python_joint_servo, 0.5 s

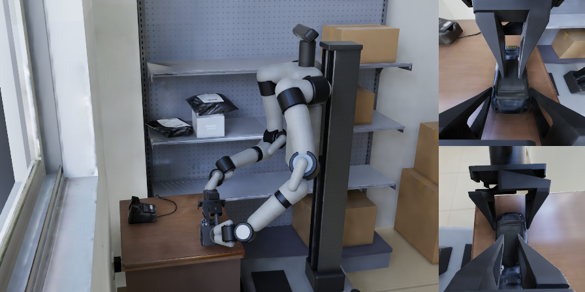R joints 15 3 -36 -98 -51 21 -65, 347 156 42, -2 68 -74, 100 2 0, 24. L joints 1 43 -19 -69 6 -35 -66, 346 191 22, 5 -85 -52, -100 -5 -1, 67. Camera 494 1736 935, -10 -93 -34, -99 11 0
right.servo_j([0.256, 0.059, -0.622, -1.719, -0.893, 0.364, -1.126])
right.gripper.move(0.024)
left.servo_j([0.019, 0.754, -0.340, -1.209, 0.099, -0.616, -1.159])
left.gripper.move(0.067)

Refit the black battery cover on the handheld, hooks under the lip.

right.servo_j([0.110, 0.112, -0.677, -1.697, -0.929, 0.290, -1.285])
right.gripper.move(0.040)
left.servo_j([0.018, 0.755, -0.344, -1.205, 0.096, -0.606, -1.164])
left.gripper.move(0.058)
